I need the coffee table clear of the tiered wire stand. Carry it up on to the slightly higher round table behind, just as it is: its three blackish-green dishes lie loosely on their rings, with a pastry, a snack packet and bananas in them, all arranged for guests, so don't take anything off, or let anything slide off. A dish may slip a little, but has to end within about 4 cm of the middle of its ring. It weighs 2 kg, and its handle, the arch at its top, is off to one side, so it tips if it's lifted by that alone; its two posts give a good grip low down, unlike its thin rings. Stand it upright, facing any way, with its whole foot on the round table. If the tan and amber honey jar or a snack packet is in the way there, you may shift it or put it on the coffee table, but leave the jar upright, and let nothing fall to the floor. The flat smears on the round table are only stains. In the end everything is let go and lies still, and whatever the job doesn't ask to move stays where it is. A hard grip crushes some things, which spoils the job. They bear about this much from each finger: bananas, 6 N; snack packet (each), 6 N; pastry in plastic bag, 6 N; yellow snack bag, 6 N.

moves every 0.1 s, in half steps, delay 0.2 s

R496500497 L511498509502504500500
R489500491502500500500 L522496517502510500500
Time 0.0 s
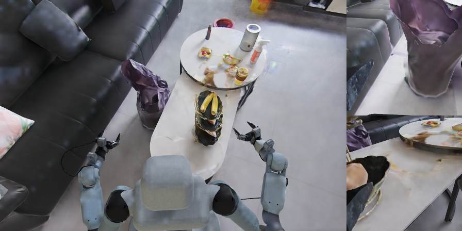C561 R598771382455526585589502546102e608770234 L402769369515531594599499485102e406782216

R475498479506502499492 L549492540506522499491e435480530
R464496472510504501492 L570488558510532497491e414474551
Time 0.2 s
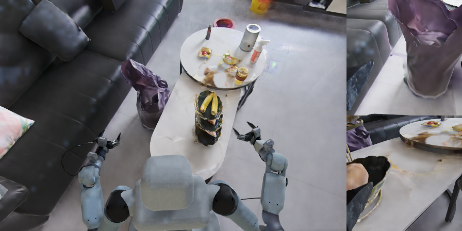C561 R597771381454526585588502547102e607770232 L404769370518530594598499482102e403781217

R446494458512504500486e446508442 L589490569510538497485
R433496450514504500490e433504432 L602486576510542499489
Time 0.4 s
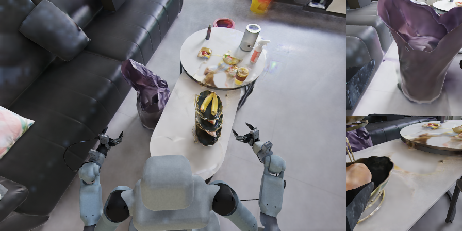C561 R594770379456523587589501545096e602771229 L412767376529526592595499470095e395779222

R422498443514502500483 L614476574512544499485
R418496442516504500488 L616472570512544497490
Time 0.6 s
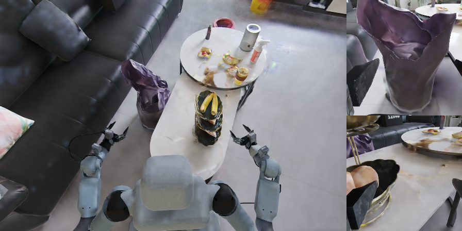C561 R586770373458517589590497543086e593773220 L425764385547521586588500452084e385778235

R416494442516504500483 L621470561512542497485e452490633
R412494443516504502489 L620466557512540499490e471494639
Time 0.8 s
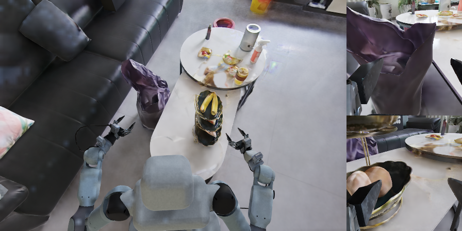C561 R580770368460513591591495541077e586773215 L434762390557518580581501442077e381778245

R413494448516504502485 L625462549510542499486
R412494455515504504490e434446438 L627456545512540499490
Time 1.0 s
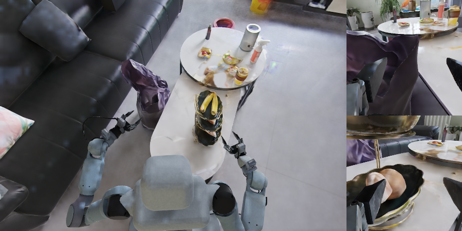C561 R572769363461507592592492539068e575772208 L447759395569514571572503430069e378777259

R417494462512504502489e463436446 L627450534512540497486
R419502464510500503493 L630448526512540497491
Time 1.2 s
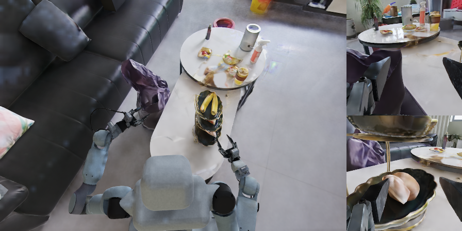C561 R564768358464501593593490536060e567768202 L459754399579511561561506421061e379778273

R422498474510502503492 L628446520512538499490
R425496479510504503495e477460475 L630446512512540499494
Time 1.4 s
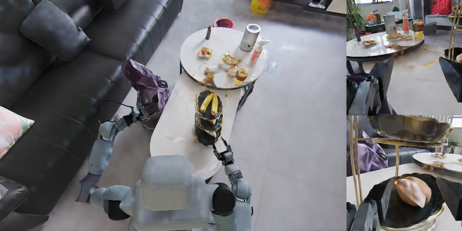C561 R555768355464497593593488536055e562763198 L473749402587508549548508413053e383779286

R421490484511502505494e499462480 L629442500512542497495
R417500484506500503500 L626442492512540497500
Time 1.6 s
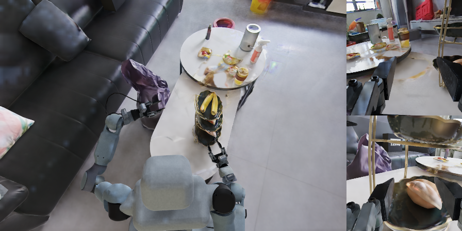C561 R549767353466493594594486532051e559760195 L486744402593505536535512407048e389778299

R430496491506502503500 L610450490512536499500
R443492497507502505500e508494499 L596456490510532499500
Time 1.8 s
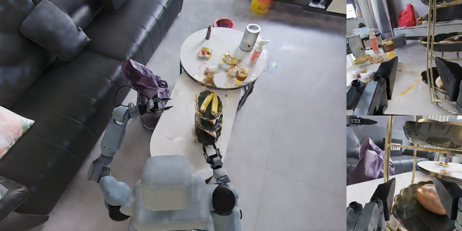C561 R540768351466491594593485532048e556757194 L499738401598502521520516403046e395776311

R462494499504500503500e545494502 L564470496506520499500e551480556
R469500496502498502500 L540482499504512500500e535488534
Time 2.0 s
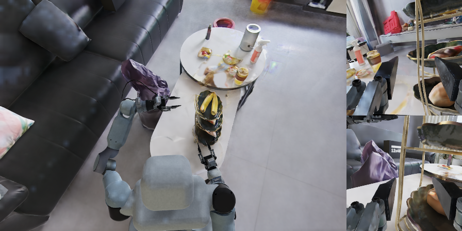C561 R534767351468487594594486530047e557757194 L510733399600501507507520402046e403773321

R486502498 L514492502
R496502499e518498502 L504498501
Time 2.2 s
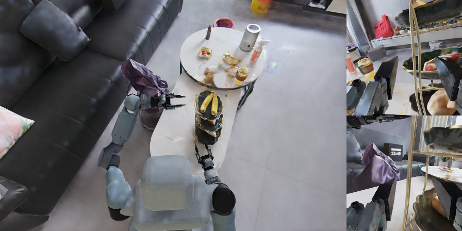C561 R532767351467487593594485531047e558756194 L513732399600501504504521402046e406772324

Re522498501
R496502499
